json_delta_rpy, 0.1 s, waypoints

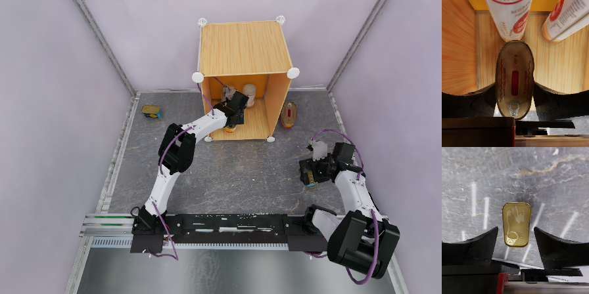R 201 -345 42, 47 14 -87, 27 -96 -1, 83. L 490 1 65, 70 2 -72, 4 -100 1, 71. Camera -108 16 857, 49 3 -87, 1 -100 -3

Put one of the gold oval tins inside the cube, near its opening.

{"right": {"position": {"x": 6.9, "y": -1.1, "z": -12.5}, "rotation": {"roll": -0.7, "pitch": 0.0, "yaw": -0.7}, "grip": 1.00}, "left": {"position": {"x": -3.8, "y": 3.2, "z": -17.0}, "rotation": {"roll": 0.4, "pitch": 0.8, "yaw": 0.4}, "grip": 0.36}}
